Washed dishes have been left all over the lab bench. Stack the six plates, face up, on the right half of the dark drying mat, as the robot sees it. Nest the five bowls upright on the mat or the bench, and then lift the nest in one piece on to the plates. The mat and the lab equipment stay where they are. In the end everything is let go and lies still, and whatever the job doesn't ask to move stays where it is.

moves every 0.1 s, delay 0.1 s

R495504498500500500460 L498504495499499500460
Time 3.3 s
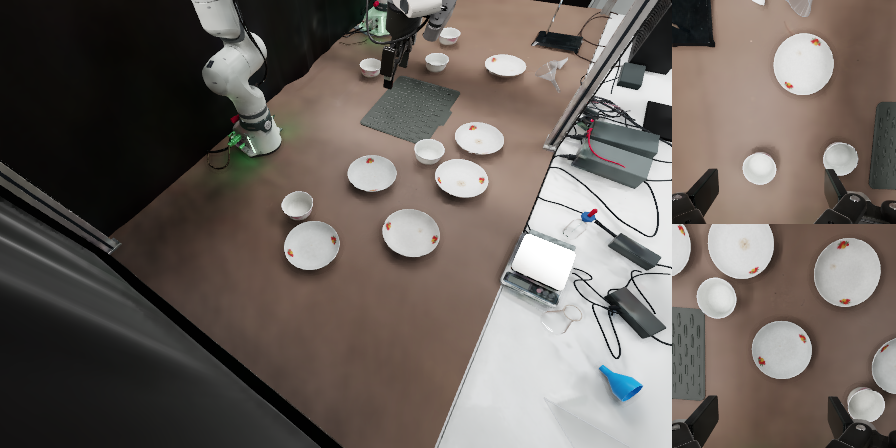C556 R529614433496600505451503413089e426550487 L663606624498600504446502416088e575550700

R490508495500500500460 L496508490499499500460
R480516490501500499460 L493515480497498501460
R472521486501500498472 L490522470496497501463
R463525483501500497488 L487527463494496501479
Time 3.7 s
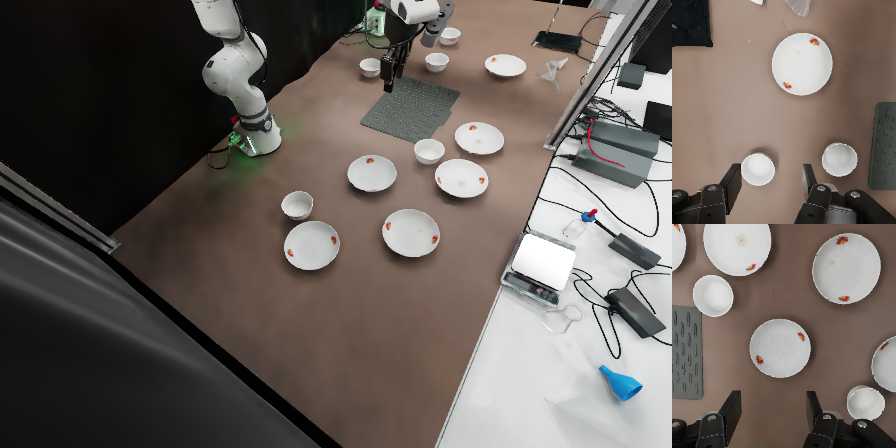C556 R527617431495600506451503413052e426550486 L663608622498600503446502416051e575550700

R458525485502500496500 L485529459494495502486
R458523488502500496500 L485528462494495502500
R459523491502500495500 L485527462493494502500
R460523492502501495500 L485526462493494502500
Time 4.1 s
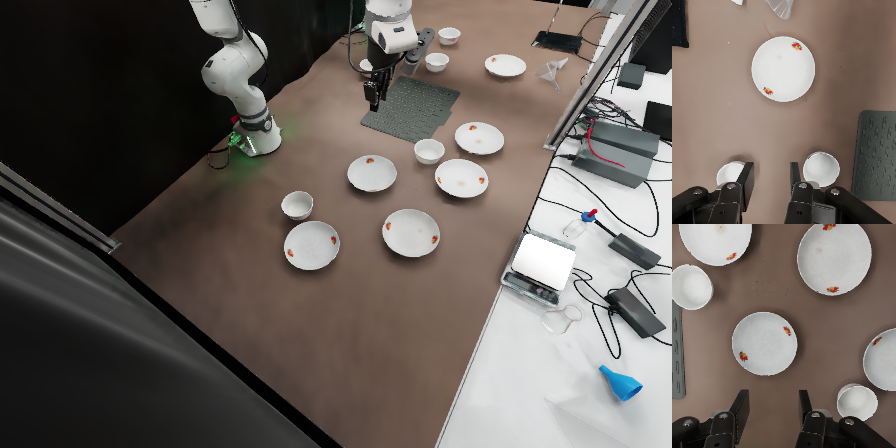C556 R517626424495600507450504413044e421549487 L659616612497600499449497414033e577551697

R461524492502501494500 L485527461492494502500
R469519496502500495500 L487521469494495502500
R469519495503500494500 L487521469494494502500
R468519494503500494500 L487522467493494502500
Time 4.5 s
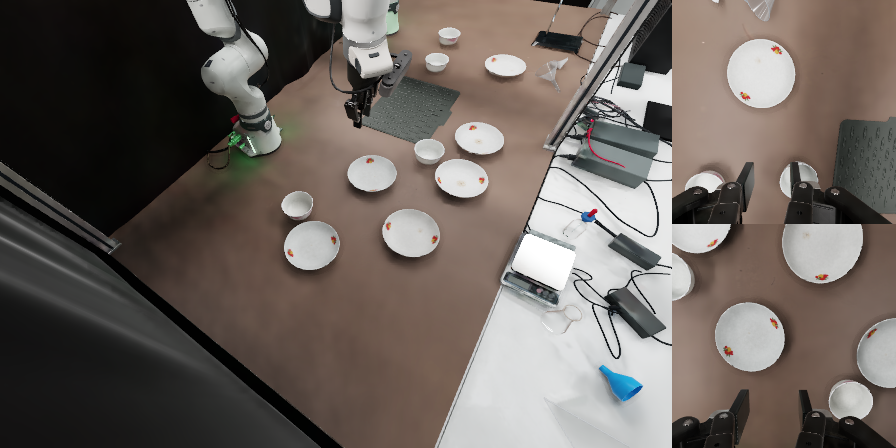C556 R507634420497600509449506414044e416548489 L656624602495600493452492412033e578552695

R465522491503501494500 L486524463492493502500
R470517494502501495500 L487521469493495502500
R470518494502501494500 L486522468493494502500
R470518494502500494500 L486522467493494502500
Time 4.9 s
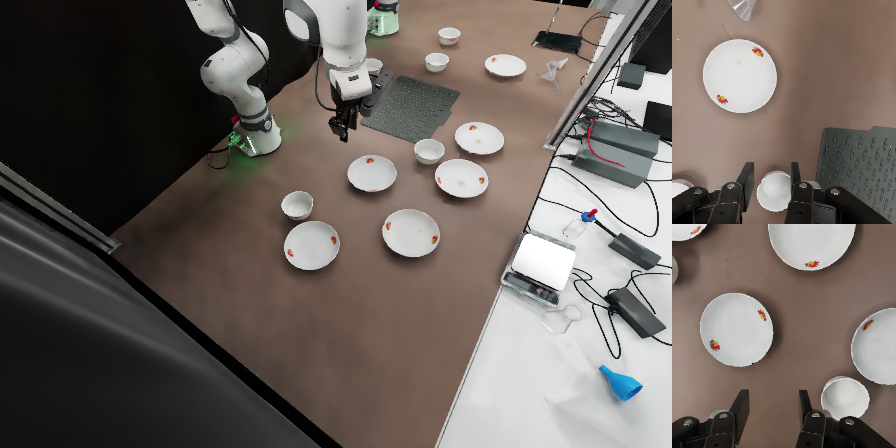C556 R497641415499599511448509415044e413548489 L653631593494599488456486411033e579553693

R467521492502500494500 L485524463492493502500
R472517494502500494500 L487520469494495502500
R472518493502501494500 L487521468494494502500
R471518493502501494500 L487522466493494502500
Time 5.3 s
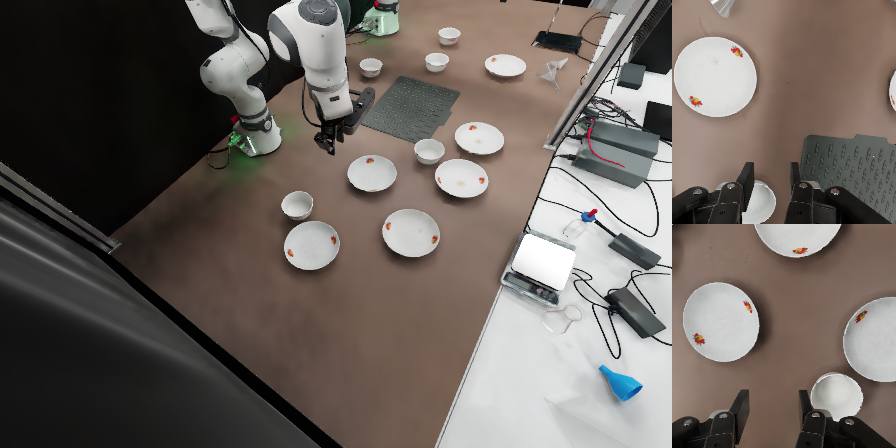C556 R488648411501599513448511415044e410548489 L649638584494598482460481410033e580554691

R468521491502501494500 L486524462492493503500
R473516494502501494500 L487520469493494503500
R473517493502501494500 L487521468493494503500
R472518492502500494500 L488521467493494502500
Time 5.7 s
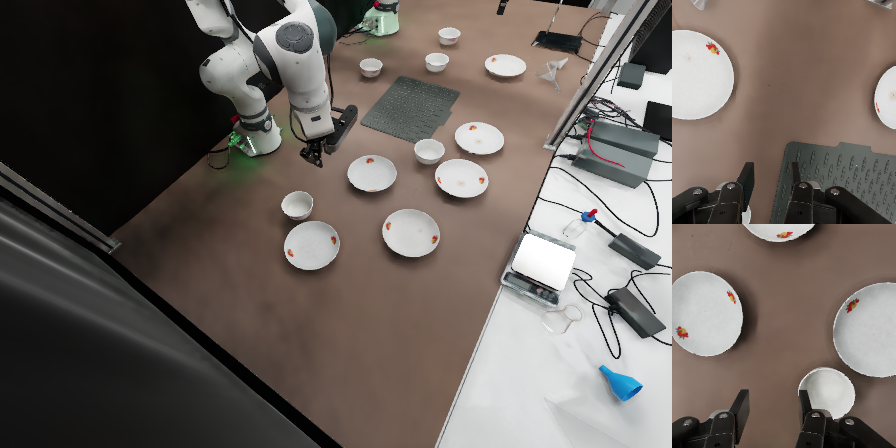C556 R479655407503599515447514416044e409548489 L646645575493597476465475410033e582556687

R470521489502500494500 L486523463492493502500
R475518491501501495500 L487519469493494502500
R475520490502501495500 L486521468493494503500
R475523488502501495500 L487521467493494503500
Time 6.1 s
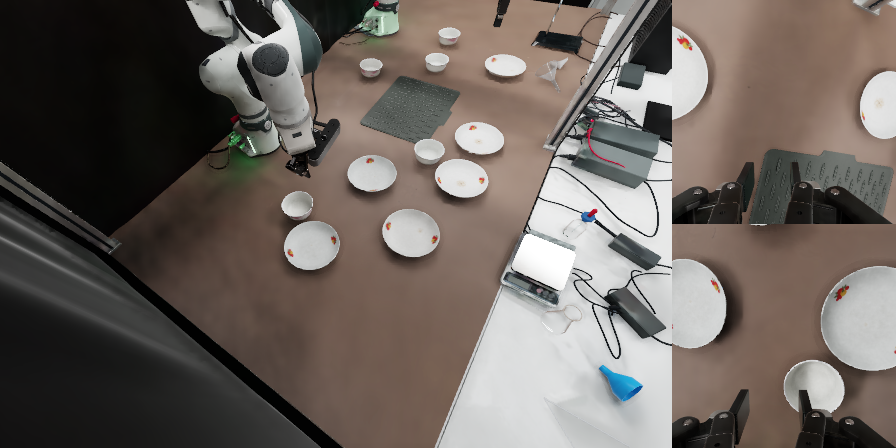C556 R470661404506598517447517417044e408548488 L643652566493595470469470410033e584558684

R472527485502501495500 L487523463492493503500
R476523486501501496500 L488519469493494503500
R475525486501501496500 L487521467493494503500
R476527486502501496500 L488521466493494503500
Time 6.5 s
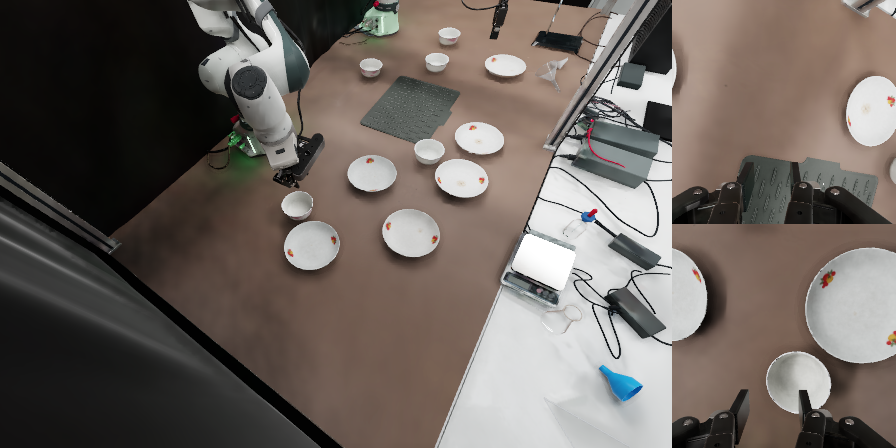C556 R461668400508598518447520417044e408548485 L640659558493593464473464411033e587561680

R473529485502501496500 L487522462492494503500
R477525487501501497500 L489518467493495502500
R478526487501501497500 L489519464493494503500
R480526488501500497500 L489520461492494503500
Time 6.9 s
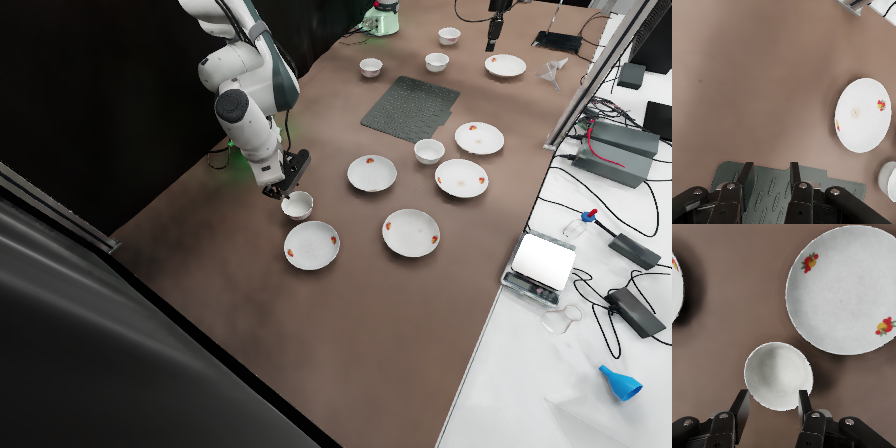C556 R452675397510597520447523418044e411549481 L636666550493591459477459412033e589565675

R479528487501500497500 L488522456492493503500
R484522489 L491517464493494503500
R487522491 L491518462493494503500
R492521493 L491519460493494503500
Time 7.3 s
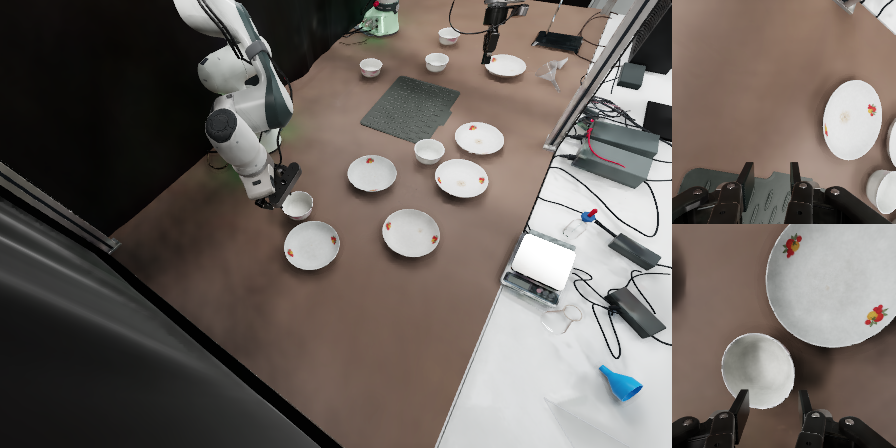C556 R446683394511597522447524419044e414550476 L633673541494589454482454413033e590570669

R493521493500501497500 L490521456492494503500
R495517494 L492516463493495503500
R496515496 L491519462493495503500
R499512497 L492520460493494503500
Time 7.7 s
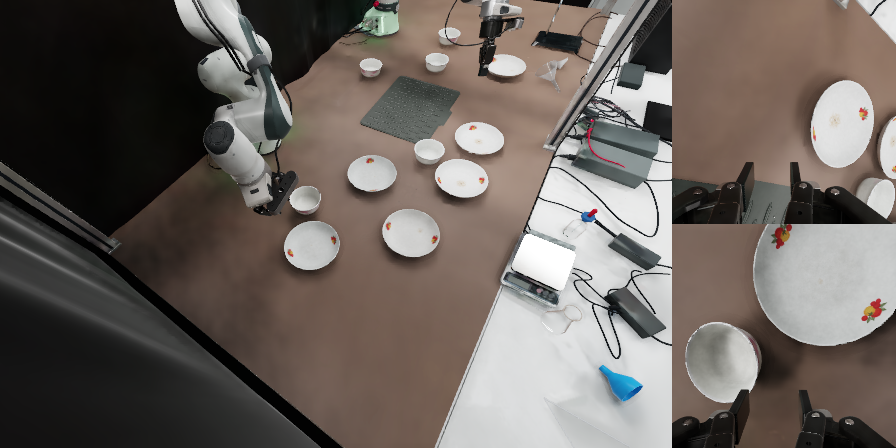C556 R444688393512597522447525419044e417551473 L630680532494586449486449415033e592576664

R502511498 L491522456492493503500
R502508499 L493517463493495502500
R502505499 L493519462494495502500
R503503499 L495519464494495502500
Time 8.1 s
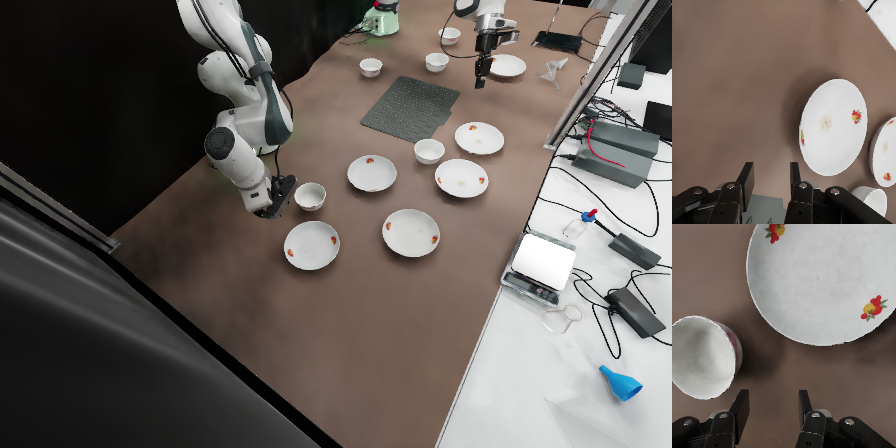C556 R443691393512597522446526419044e418552471 L626687524495583445489445417033e593584658

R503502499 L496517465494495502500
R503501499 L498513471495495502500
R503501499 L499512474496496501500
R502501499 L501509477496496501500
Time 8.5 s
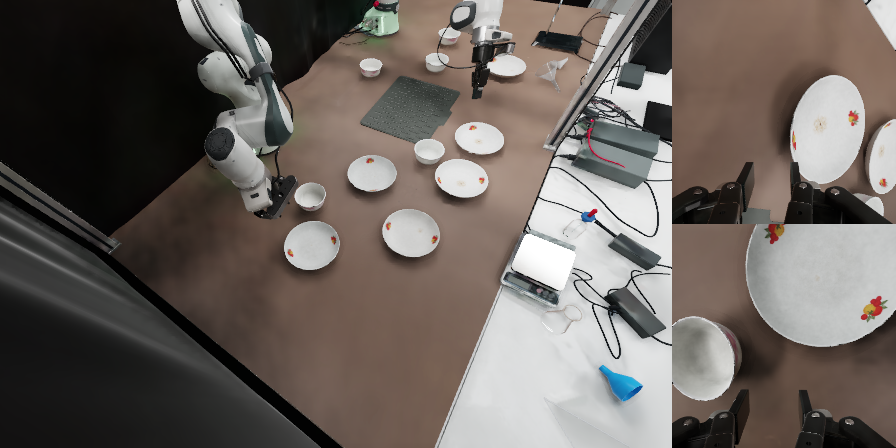C556 R444691393513597522447526419044e419552471 L624693517495581442492442419033e593591653

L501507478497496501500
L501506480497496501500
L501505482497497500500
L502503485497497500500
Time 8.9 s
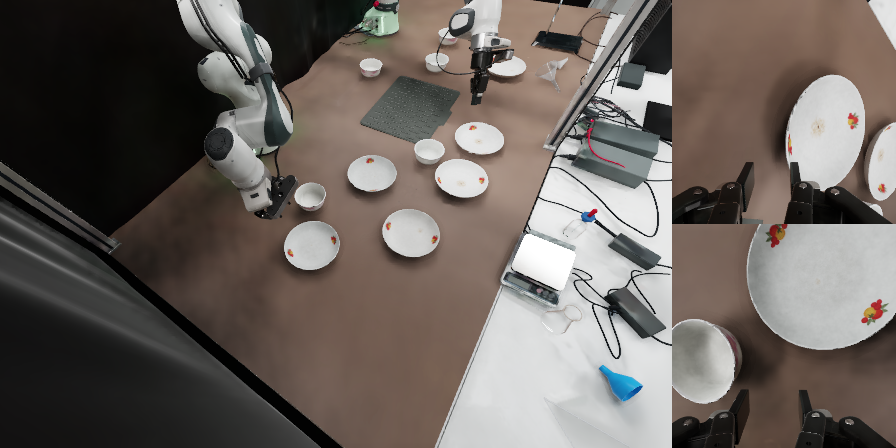C556 R444691393514597522447526419044e419552471 L623696513495580441494440420033e593596650

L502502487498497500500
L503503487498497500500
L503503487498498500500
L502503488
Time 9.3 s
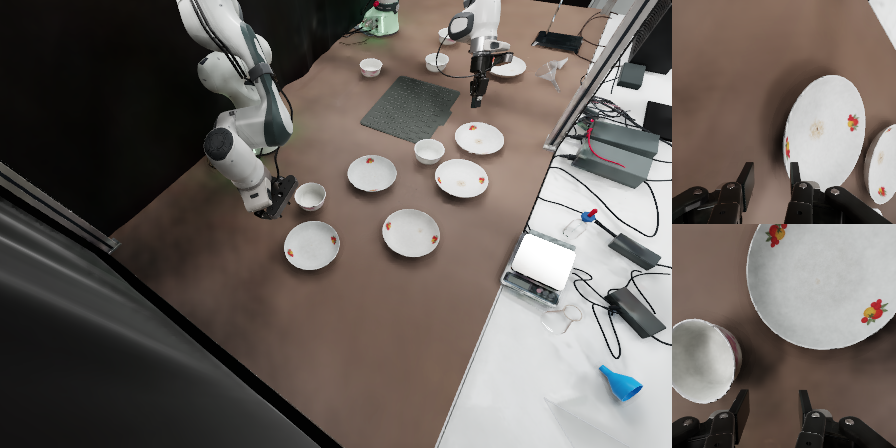C556 R444691393514597522447526419044e418552471 L623698511496580440494440420033e592599648

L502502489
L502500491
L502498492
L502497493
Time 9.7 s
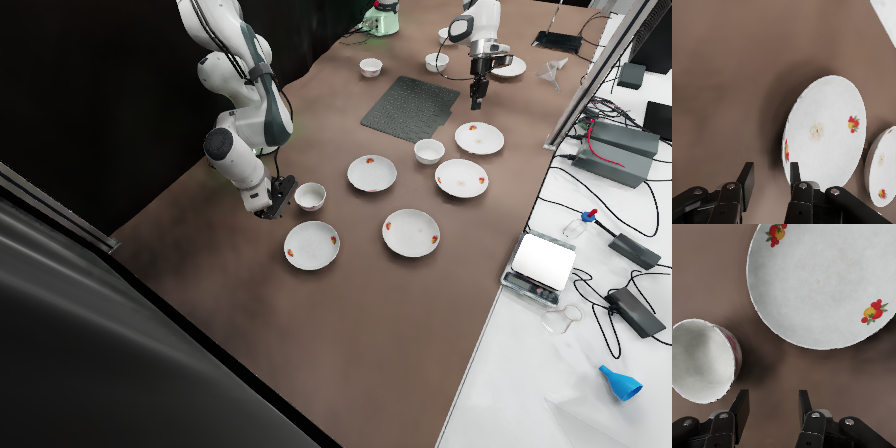C556 R444691393514597522447526419044e418552471 L624699509496580439495439421033e592601648

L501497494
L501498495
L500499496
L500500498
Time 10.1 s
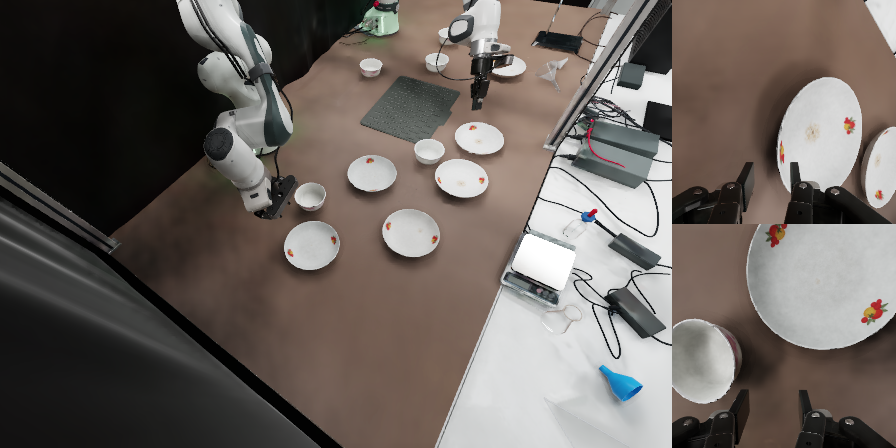C556 R444691393514597522447526419044e418552471 L624698508496579439495439421033e592601647

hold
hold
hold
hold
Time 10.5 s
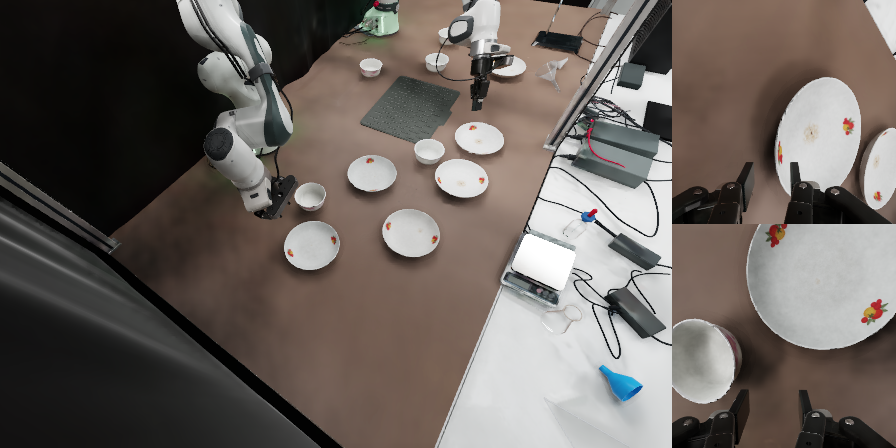C556 R444691393514597522447526419044e419552471 L624699508497579439495438421033e591602646

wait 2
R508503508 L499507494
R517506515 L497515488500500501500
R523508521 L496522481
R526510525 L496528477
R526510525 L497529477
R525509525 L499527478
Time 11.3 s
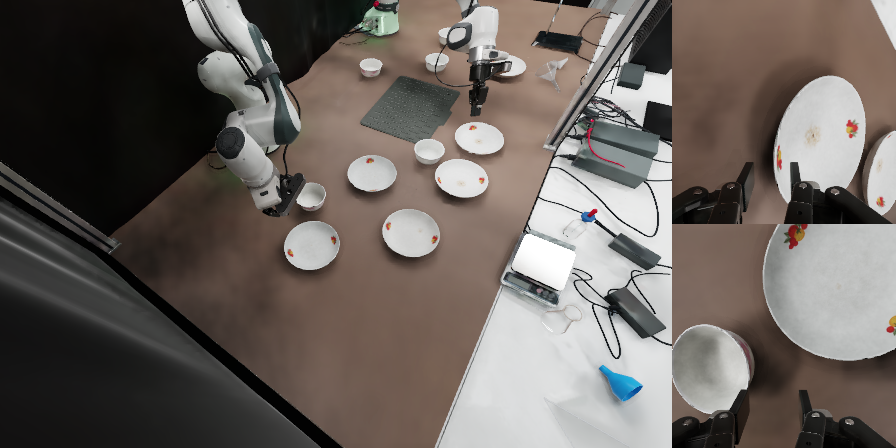C556 R449694397514597522448526419044e420552471 L623704504497578438497438422033e590608644

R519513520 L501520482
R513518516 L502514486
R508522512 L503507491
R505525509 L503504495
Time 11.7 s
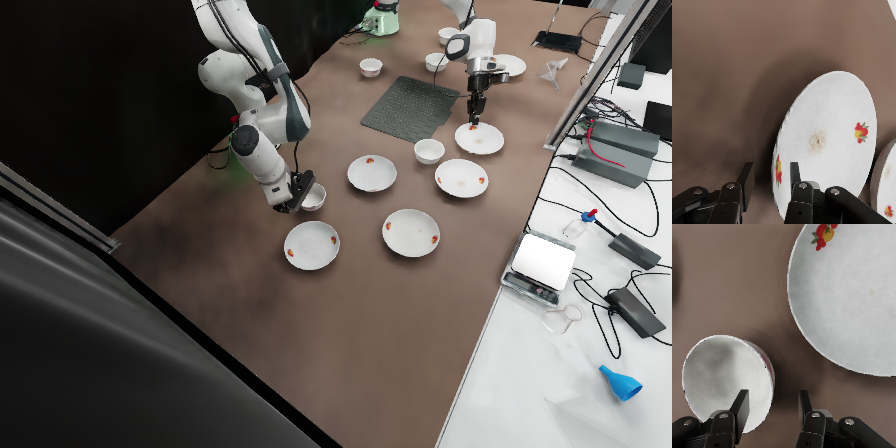C556 R455698403515596522448526419044e422553471 L622710499496578437497437422033e588618641

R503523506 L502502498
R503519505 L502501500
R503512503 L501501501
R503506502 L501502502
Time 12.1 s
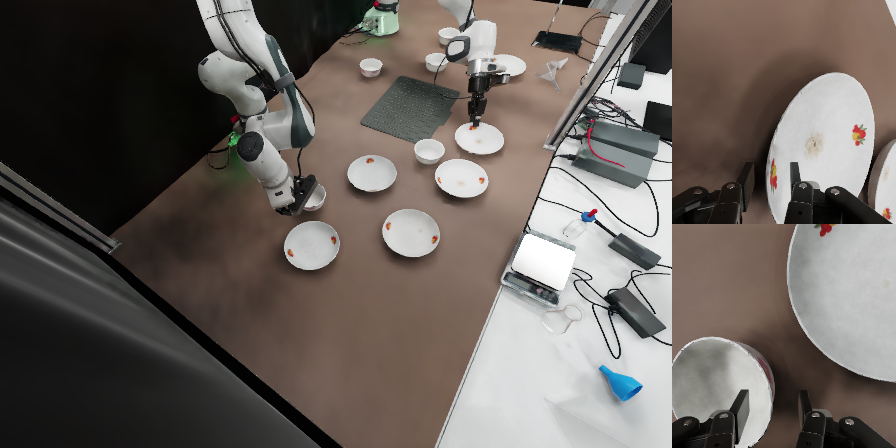C556 R455705404514596522447526420044e425554469 L622710497496577437497437423033e588621641

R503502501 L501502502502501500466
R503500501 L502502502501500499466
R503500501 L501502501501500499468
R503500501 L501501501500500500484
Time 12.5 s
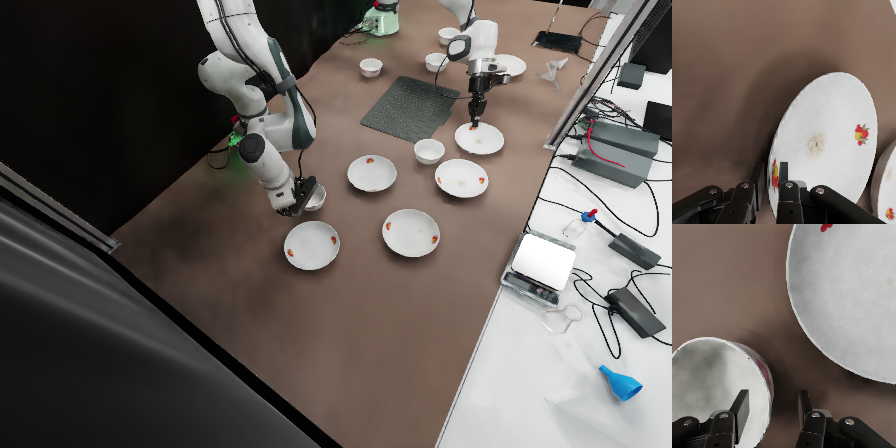C556 R455706405514597522447526420044e426555468 L623710498496578438497438422012e588621641

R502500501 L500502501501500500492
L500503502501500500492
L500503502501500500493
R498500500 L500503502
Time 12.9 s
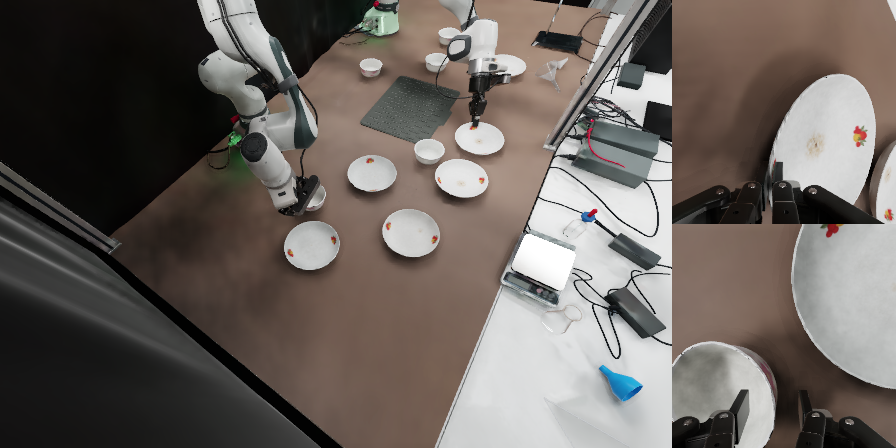C556 R457706405514597522447526419044e426555468 L623710498496578438497438422007e588621641

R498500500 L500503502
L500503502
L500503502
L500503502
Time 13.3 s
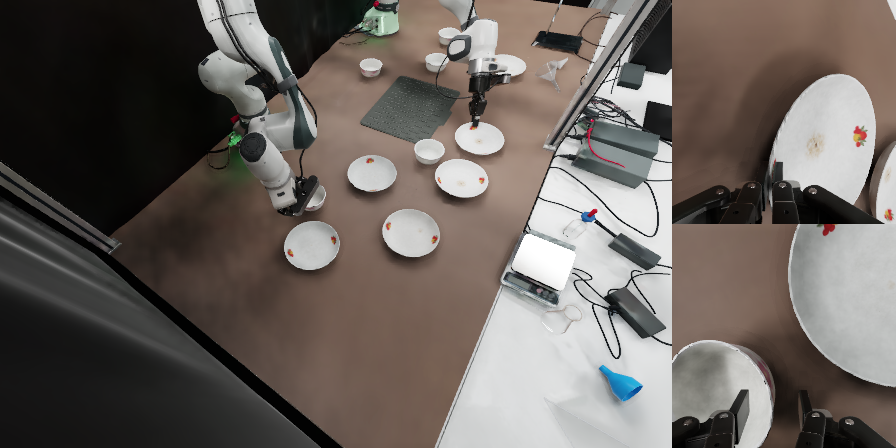C556 R456706405514597522447526419044e426555468 L623710498496578438497438422007e588621641

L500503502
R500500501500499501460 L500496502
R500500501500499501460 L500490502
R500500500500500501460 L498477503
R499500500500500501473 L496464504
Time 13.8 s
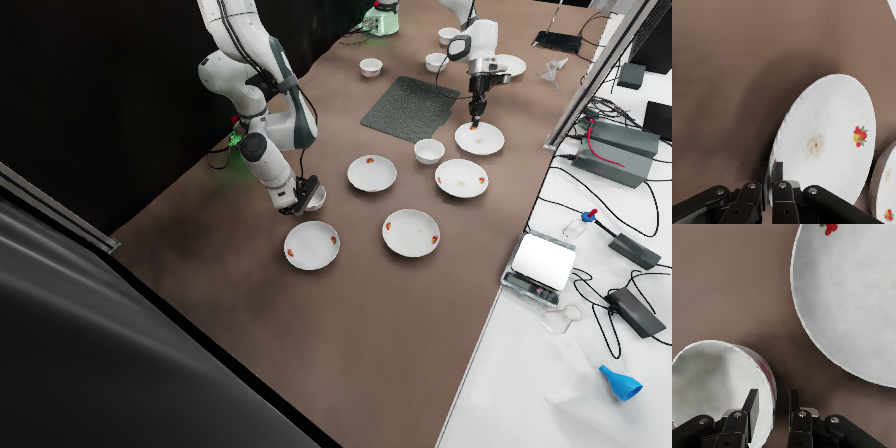C556 R456706405514597522447526419020e426555468 L623710498496579438497438421007e588621641

R498495500500500501488 L490451508500503500493
R498490500500500501493 L483441512499505500493
R498487500500500501493 L480438514498506500493
R500474501500500501493 L466434525497510501493
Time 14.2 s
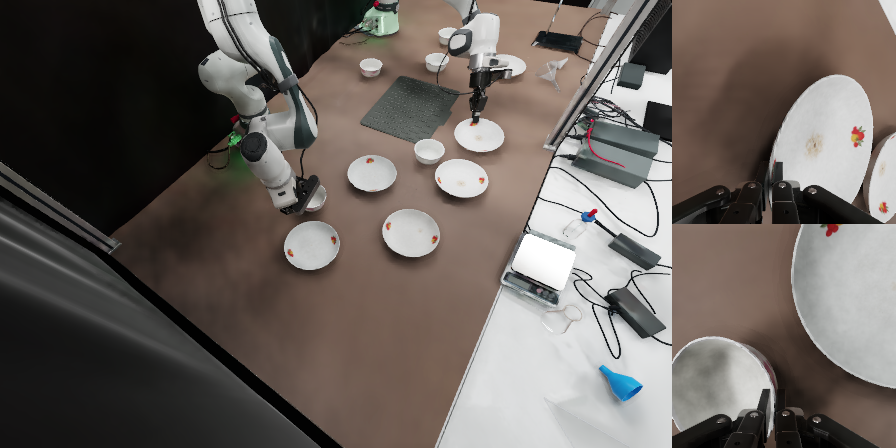C556 R456706405514597522447526419008e426554469 L621704498496579439495439421007e588615642

R502461503 L454434534497514501493
R503464504 L460446531497512501493
R509459508 L459454533496512500493
R512457513501502499494 L459462533495511499493
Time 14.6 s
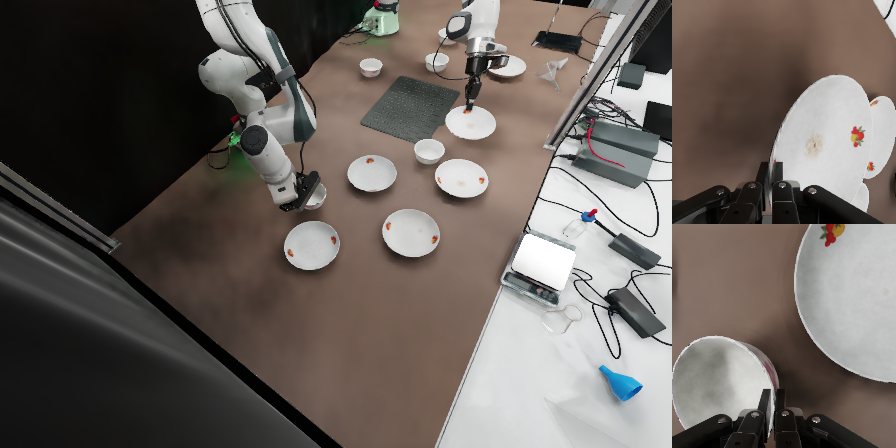C556 R457700404513597521447524419007e423553472 L612693504488580441489440421007e590601646

R515454517 L455466533494511499493
R511462515 L464469527494509499493
R517464520 L463469528494509499493
R522468524501502500494 L462469529494509499493
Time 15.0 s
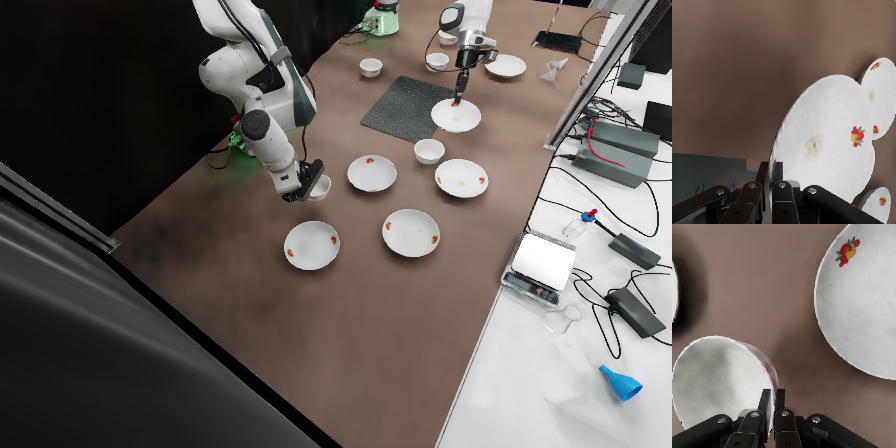C556 R462691406514597521446525420007e417550477 L602691511482580442481440422007e591592651

R529468529 L457469531493510500493
R523473524 L465470526493508500493
R525476525500502500494 L464471528493509499493
R526479526 L464472530494509498493
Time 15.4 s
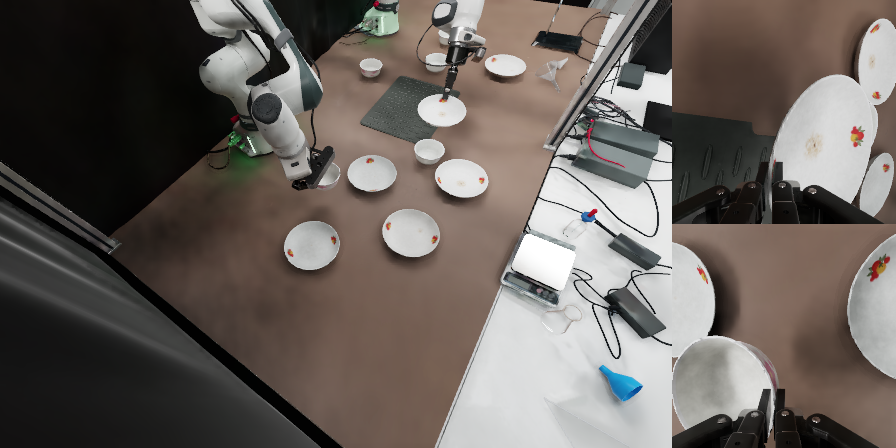C556 R470685413515596522445526421007e414549482 L592690517476578443476438425007e593587656

R530481529500503501494 L460472532494510498493
R525483524 L467472527494508498493
R528485525 L466472528494507498493
R530486525500503500494 L465473529493508498493
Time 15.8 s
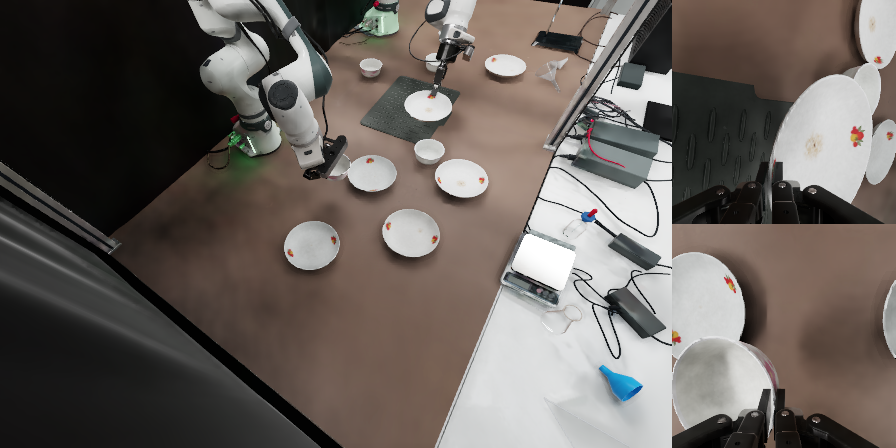C556 R479683420514597522444526422007e413548485 L582690524470578445470437428007e595583659

R534486527500504499494 L461474532493509498493
R529487522500504498494 L469475527494507497493
R532488523500504498494 L474483525494506497493
R534488524500504498494 L479490522494505496493
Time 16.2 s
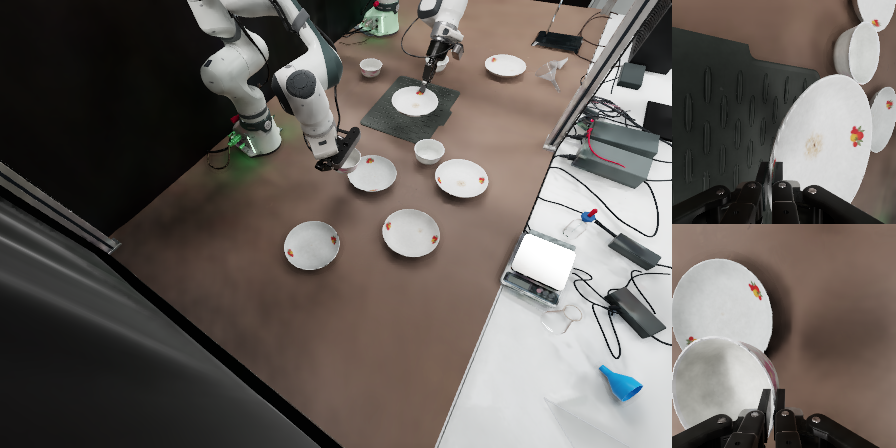C556 R488682426514597522443526422007e415548486 L572689530464576446465435432007e596581663

R539489527500505498494 L478496521494505497493
R533489521500504498494 L483493516494504497493
R535490522500504498494 L488496510494503498493
R536491521500504498494 L493498503494502498493
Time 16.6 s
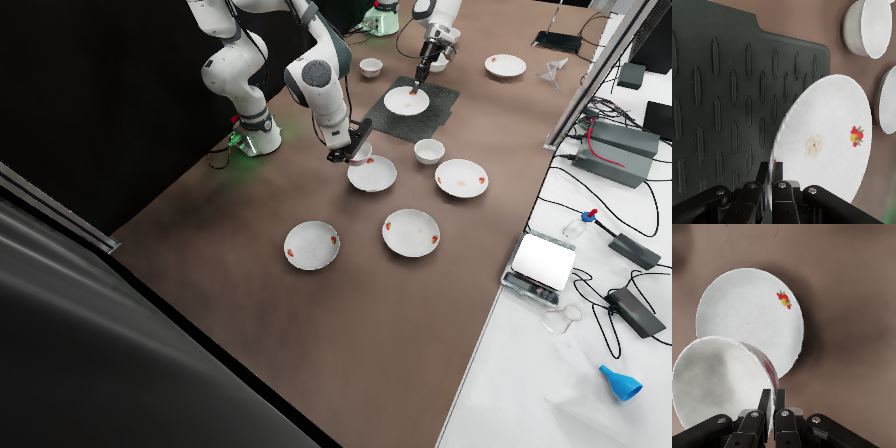C556 R497681434514597521441526423007e416548487 L567693536462577448460436434007e597580664

R540492522500505498494 L495501499493501499493
R535493518500504498494 L496499497493500499493
R534494516501504499494 L497496496493500499493
R531495512501504499494 L498492496494500498493
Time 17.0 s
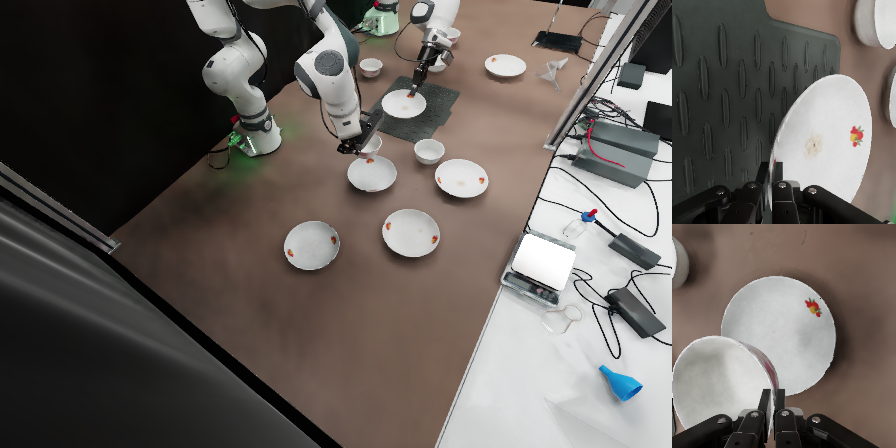C556 R505680441516597521440526424007e417548488 L565698538461577449460436435007e599583663

R529496509501504499494 L499488495494500498493
R527497507501504499494 L500485494494500498493
R524497506501503499494 L501484493493500498493
R522496505501503499494 L500484493493500498493
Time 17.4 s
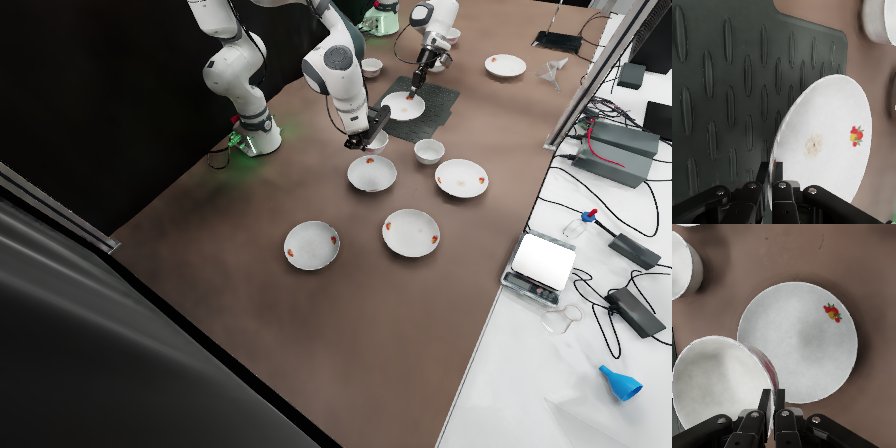C556 R511680445517596520439526426007e419549488 L565701539461577449460436435007e600584662

R520496504501503499494 L500484493493499498493
R520495504501503499494 L500484493494499498493
R519495504 L500484493494500498493
R519496504 L500484493494500498493
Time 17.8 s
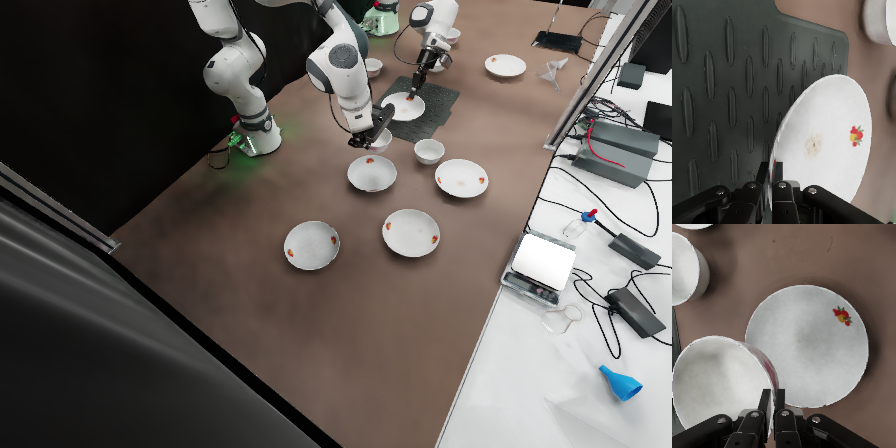C556 R514680446517596520438527426007e421549488 L565701539461576449460436435007e600585662

R517496503 L500484493494500498493
R515496502 L500483493494500498493
R513496500 L500483493494500498493
R512496499 L500482493494500498493
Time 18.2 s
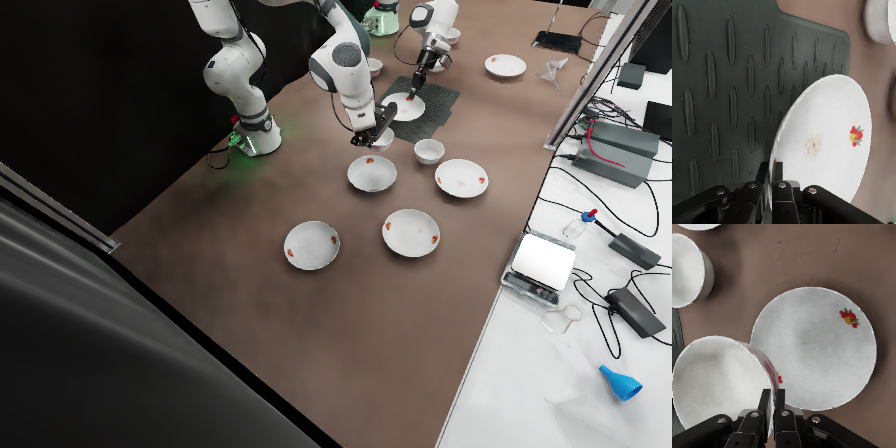C556 R515680448517596520438527426007e422549488 L565702539461576449460436435007e600585662

R511495499 L499483494494500498493
R511495499 L498487497496500499493
R509496499 L498492500
R506498499 L499497504
